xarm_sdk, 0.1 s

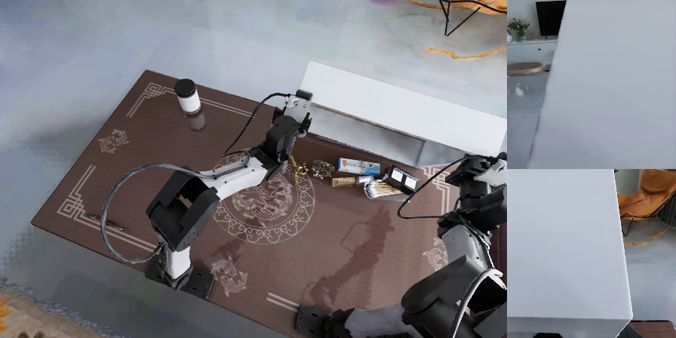R 510 -447 247, 100 -6 -7, -6 -100 -5, 14. L 539 30 269, 100 -6 0, -6 -100 -5, 14. Camera 41 12 828, 40 13 -91, 30 -95 0
right.set_servo_cartesian([509.8, -447.4, 247.4, -146.7, -85.2, -36.6])
right.set_gripper_position(129)
left.set_servo_cartesian([539.5, 29.6, 268.8, -95.3, -87.4, -88.0])
left.set_gripper_position(128)

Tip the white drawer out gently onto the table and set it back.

right.set_servo_cartesian([509.3, -446.4, 289.5, -28.8, -86.3, -154.0])
right.set_gripper_position(0)
left.set_servo_cartesian([535.4, 31.0, 306.3, -7.5, -83.4, -175.6])
left.set_gripper_position(0)
